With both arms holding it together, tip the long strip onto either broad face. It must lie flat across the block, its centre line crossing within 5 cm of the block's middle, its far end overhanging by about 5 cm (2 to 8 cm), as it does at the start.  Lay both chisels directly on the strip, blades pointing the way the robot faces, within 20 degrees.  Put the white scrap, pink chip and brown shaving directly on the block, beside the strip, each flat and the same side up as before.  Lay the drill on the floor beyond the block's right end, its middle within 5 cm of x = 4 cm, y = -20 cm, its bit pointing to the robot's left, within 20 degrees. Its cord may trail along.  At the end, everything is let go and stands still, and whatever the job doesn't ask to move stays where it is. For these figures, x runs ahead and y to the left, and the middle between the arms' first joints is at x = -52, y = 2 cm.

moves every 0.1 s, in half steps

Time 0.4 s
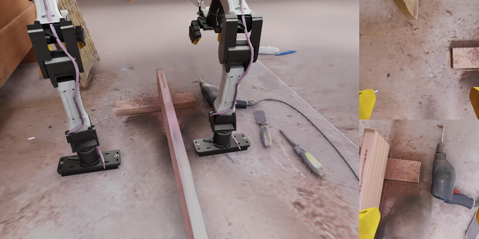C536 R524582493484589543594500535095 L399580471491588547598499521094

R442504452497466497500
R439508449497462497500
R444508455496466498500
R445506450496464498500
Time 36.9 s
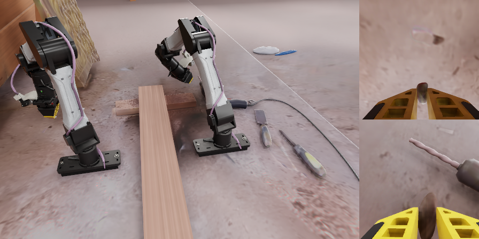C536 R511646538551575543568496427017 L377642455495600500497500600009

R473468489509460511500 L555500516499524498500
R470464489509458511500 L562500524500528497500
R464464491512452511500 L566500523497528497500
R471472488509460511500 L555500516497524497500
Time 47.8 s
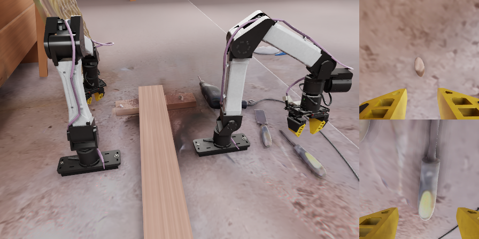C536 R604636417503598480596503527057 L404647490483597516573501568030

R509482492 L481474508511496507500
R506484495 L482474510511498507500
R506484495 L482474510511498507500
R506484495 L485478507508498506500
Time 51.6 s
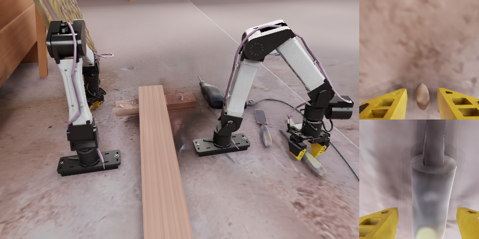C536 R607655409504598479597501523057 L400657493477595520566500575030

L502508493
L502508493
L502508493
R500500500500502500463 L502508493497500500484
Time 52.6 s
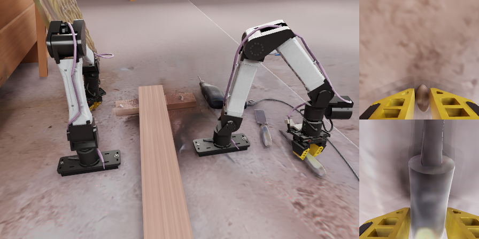C536 R607655409504598479597501523033 L400657493477595520566500575014

L504506492496500498494
L504506492
L505508491
L505506493
R500488500 L505494493
R500476500 L503482495
R500454500 L506460495
R500434500 L509438495
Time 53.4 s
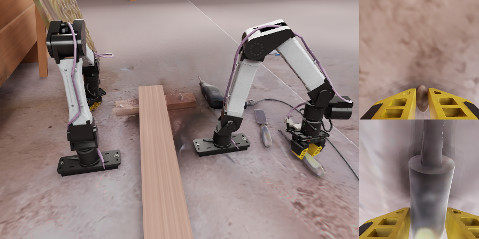C536 R605654409501598479597504523033 L400657492477596517565502576012

R507408499 L517412501
R513392500499498493490 L523384515507502499500
R507416499 L518392524514502501500
R500448500 L508416522514500501500
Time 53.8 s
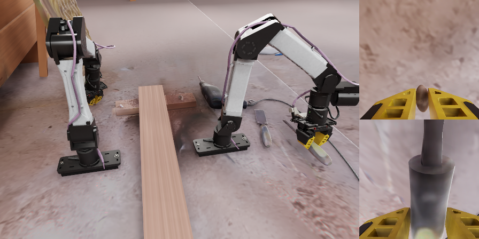C536 R607643409504598479597501523033 L403649491478597515566504575012

R496476501 L502446514511498501500
R498482501 L499460511510498502500
R506482500 L498460520513500503500
R510482499 L498458523515500503500
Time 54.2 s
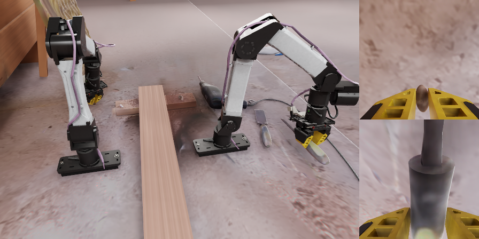C536 R605642409501598479597503523033 L404648490479597513566505575012

R512482498 L497460524515500503500
R512484498499500493490 L497466521513500503500
R507490499 L497480513507500502500
R503494500 L498496504
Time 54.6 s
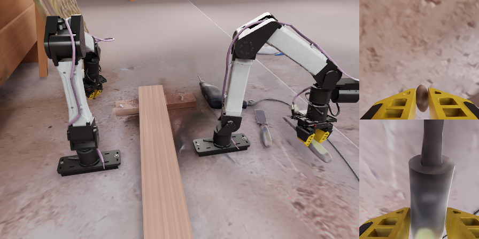C536 R607640409504598479597501523033 L403643493478596519566500575012

L500504497
L500504497
L499504498
L497504497
L497504497
L497504497
L497504497
L497504497
L499504498
L499504498
L499504498
L499504498
L500504497
L502504499
L502504499
R496478511 L524502501499510498500
R492458522 L545500504499518498500
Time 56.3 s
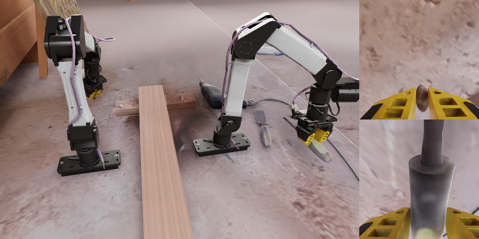C536 R607639409505598479597500523033 L404642493478596519567501574012

R480448545 L572496505499528498500
R467450564 L586494506499534498500
R454464567501504507490 L579492504500534500500
R444480568501506510490 L578490503502534499500
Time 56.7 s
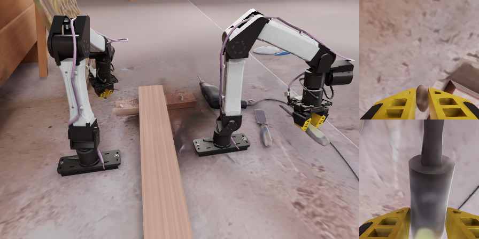C536 R605631419508598480597497526033 L417643494480596521578502563012

R443490569501510510490 L578488505502534499500
R444496568499510508490 L578486505502534499500
R440500569498510507490 L579484507502536496500
R434506568498512510490 L580484511502536496500
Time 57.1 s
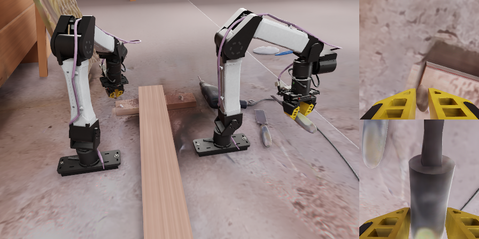C536 R600628432509598481596496526033 L429643494483596523587503549012

R435506562496512511490 L578482515503534495500
R434506561495514509490 L565496516503528495500
R431506558495514509490 L553514513502522496500
R431504555496514508490 L540528511502516496500
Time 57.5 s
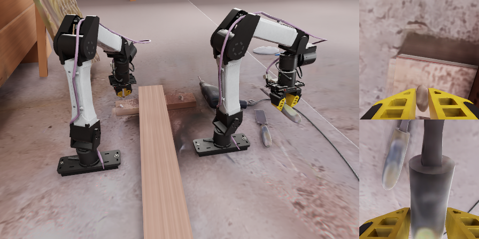C536 R592627445508598482596497526033 L437642495487596526593503537012

R426506549495514509490 L529532512502512496500
R422506547494514508490 L522534510503508495500
R421506543494514508490 L515534508503506495500
R416506539494514508490 L514530507503506495500
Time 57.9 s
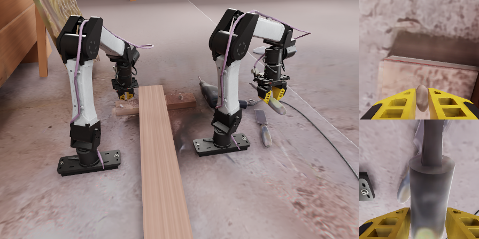C536 R583627456509598482596496526033 L439647496487596526594503535012

R413508534494516508490 L514524507503506495500
R415508529494514508490 L515520508503506495500
R411508525492514509490 L514514507500506494500
R409508522491516508490 L512512505500504494500
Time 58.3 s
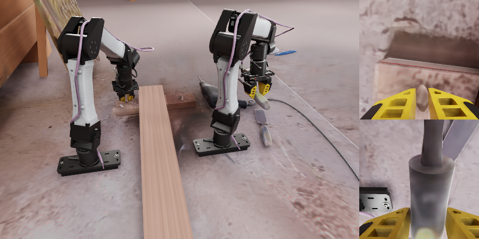C536 R572626464508598483597496525033 L439649496487596526594503535012

R410508518491514508490 L513510503500504494500
R408508512492516506490 L512506505500504494509
R408506509491516505490 L513506503500504494509
R410506505491516505490 L513506503500504494506
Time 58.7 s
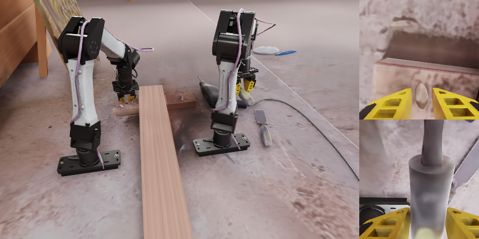C536 R558626470507598484597497525033 L439649496488596527594502535020

R409506501488516505490 L511506504502504496500
R409506501488516505490 L507504502
R413506500490514503490 L504504499
R412506498490514503490 L502492499
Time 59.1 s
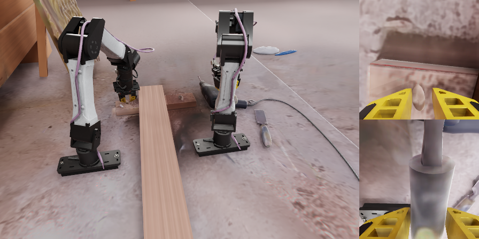C536 R544626473506599484597498524033 L440650497490596527594500533020

R411506496488516502490 L500480500
R415506495488516502490 L500472500
R414504494488516502490 L499456498
R413504490490516501490 L497438503
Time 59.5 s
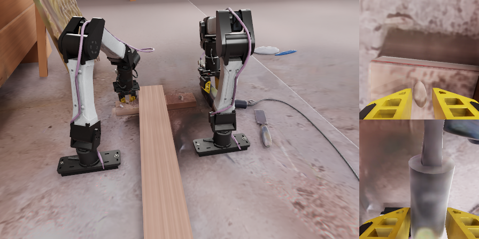C536 R530627475505599484597499523033 L440649496490596525594502533020

R416502487489514499490 L498428504
R416504481489514499490 L490418501504504499500
R417504479490516498490 L479416494504510499500
R421504475490514498490 L474422491504512499500
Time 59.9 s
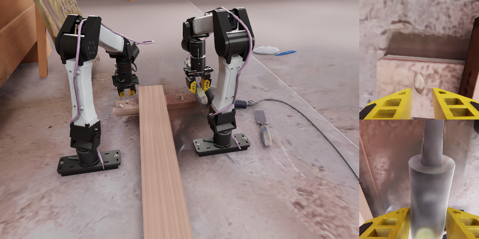C536 R516626473504598483598500522033 L440642496491596526596501529020

R420504470490514498490 L457426484506518500500
R419504469490514498490 L446432480506526500500
R422504466492514496490 L444436477507530499500
R421504462492514496490 L442444468506534500500
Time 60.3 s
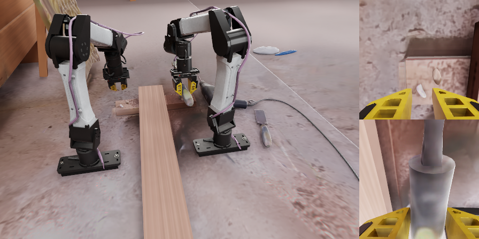C536 R503626469504598482598500521033 L432633494494595530598499520020

R423504458492514496490 L444452464504538502500
R426506458492514496490 L446456464504538502500
R426506455495514497490 L446454464504540502500
R426506452495514497490 L446454464503542500500
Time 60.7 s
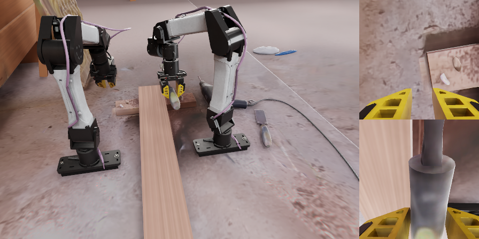C536 R491626462503598482598500520033 L422628490499595533600500504020

R430506454495512497490 L452454465503542500500
R427506454493512495490 L452454465504542499500
R426508455493512495490 L453448466507544499500
R427508454495512494490 L454444470510542499500
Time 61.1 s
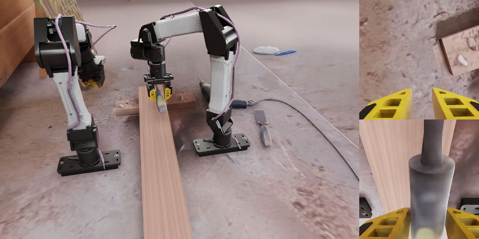C536 R479625455503598481598501519033 L413625485505595531599499488020

R431524456496512495490 L475448482510532499500
R441534461496512495490 L495458491510522499500
R454538470496512495490 L507466496507514499500
R469544482496510495490 L507468496506508498500
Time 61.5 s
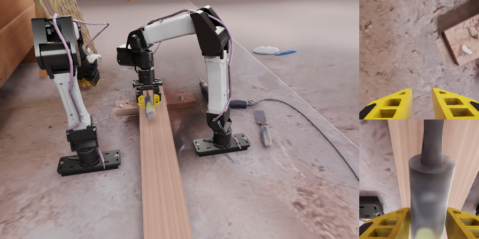C536 R470628449502598481599501517033 L410623483508595531597499478020

R481546490496508495490 L504468499507504499500
R489550491496506495490 L504468502509502498500
R498546491496504493490 L503472503507502499500
R502544490495502491490 L501482502
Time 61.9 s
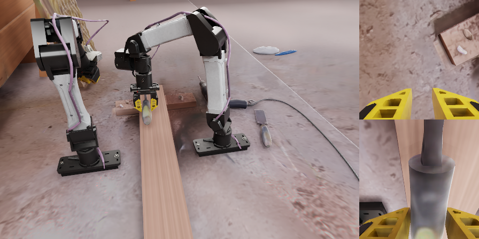C536 R468632449501598481599502515033 L411619483509594534597500476020

R504540492496502493490 L500494500
R505542491496502493490
R509542489495502491490
R508540491495500491490
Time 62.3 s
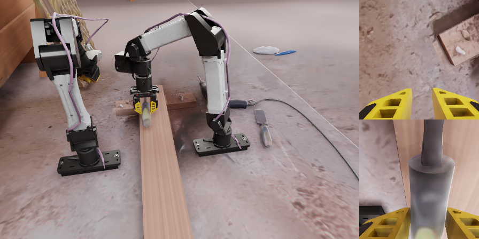C536 R467635449500598482599502514033 L411619483509594534597499475020

R508542491495500491490
R508538491495500491490
R509532489495500491490
R509526489495500491490
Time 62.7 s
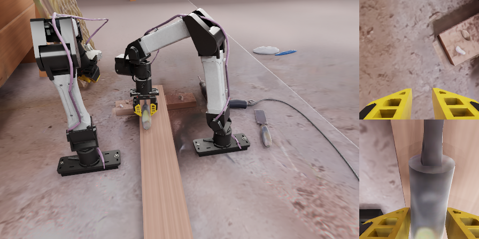C536 R467637450500598482599502514033 L411619483509594534597499475020

R509524489495500491490
R511522488495500491490
R511524488495500491490
R511520488495500491490
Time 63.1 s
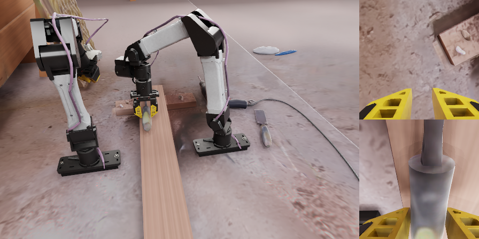C536 R467639449502598481599501514033 L411619483509594534597499475020

R508512494496502495490
R505506496
R505506496
R505506496
R505506496497500497516
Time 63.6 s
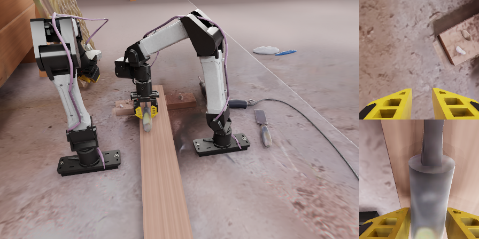C536 R468639449503598480599500514034 L411619483509594534597499475020

R503506497497500497516
R503504497499500498513
hold
R500494503
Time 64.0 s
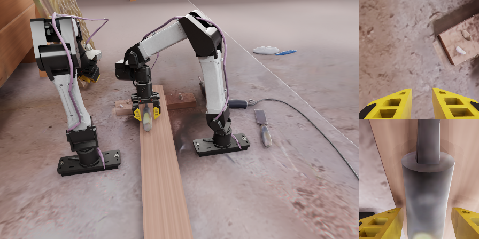C536 R468641448505598478599498514047 L411619483509594534597499475020

R498494504
R498478504
R498460504
R498432504
R498408504
R521404516
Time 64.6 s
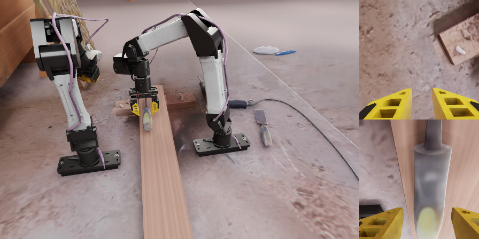C536 R467633448503598479599500514047 L411619483509594534597499475020

R549412527503502500500
R576440538503504497500
R588464549505504496500
R581480547505500496500
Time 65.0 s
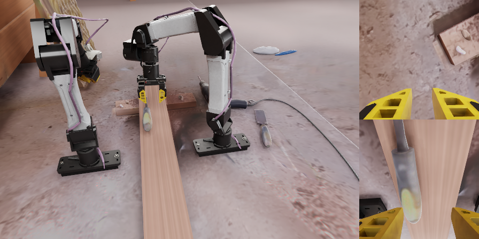C536 R475625454501598480600501508047 L411619483509594534597499475020

R584494544506496495500
R584496547505494496500
R577496545506494498500
R580494545507494499500
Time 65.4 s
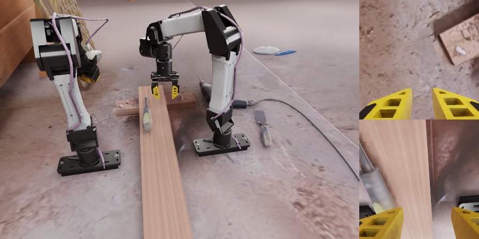C536 R487625461501598480600500505047 L411619483509594534597499475020

R581494544509494498500
R580496540509494498500
R582494538509494498500
R586494535507494499500
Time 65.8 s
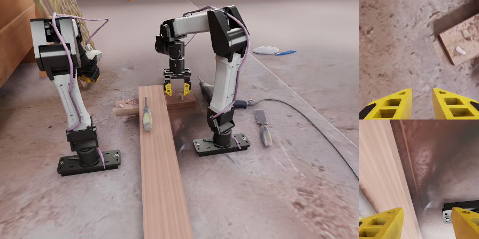C536 R498625467500598483600500502047 L411619483509594534597499475020

R583494530506494498500
R586494527506492498511
R587496523507492496511
R586496519506492498506
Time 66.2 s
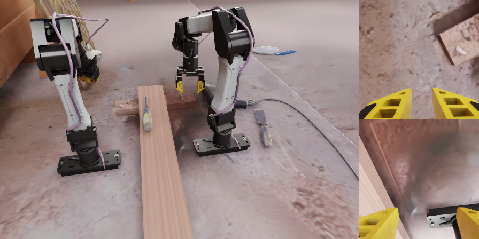C536 R511625472499599485600500499057 L411619483509594534597499475020

R589496516507492496500
R591494515507492496500
R586496512506492498500
R587496510506492498500
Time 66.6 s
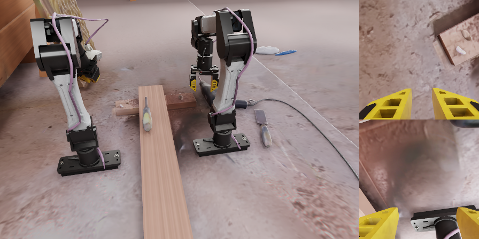C536 R524625475499599487600501497057 L411619483509594534597499475020

R589496506506490498500
R585496505506490498500
R585496499507490496500
R588496496507490496500
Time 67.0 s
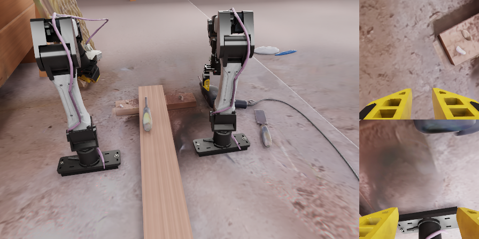C536 R537625475498599488600501495057 L411619483509594534597499475020

R583498493507492496500
R583500487507492496500
R584502482507490496500
R579502478507492496500
